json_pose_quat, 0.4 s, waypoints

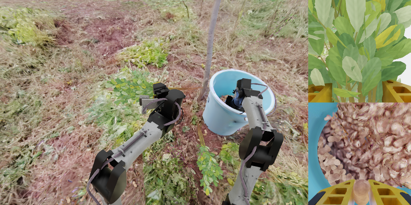R 498 -373 197, 49 -12 -87, -45 -88 -13, 13. L 448 63 385, 92 37 -8, 8 -1 100, 46. Camera -106 78 876, 69 -1 -72, -2 -100 0
{"right": {"position": [0.498, -0.373, 0.197], "rotation": [0.003, -0.935, 0.243, -0.260], "gripper": 0.013}, "left": {"position": [0.448, 0.063, 0.385], "rotation": [0.370, 0.421, 0.600, 0.570], "gripper": 0.046}}

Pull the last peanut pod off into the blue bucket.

{"right": {"position": [0.495, -0.374, 0.144], "rotation": [0.001, -0.951, 0.251, -0.183], "gripper": 0.009}, "left": {"position": [0.447, 0.062, 0.385], "rotation": [0.371, 0.421, 0.600, 0.571], "gripper": 0.012}}
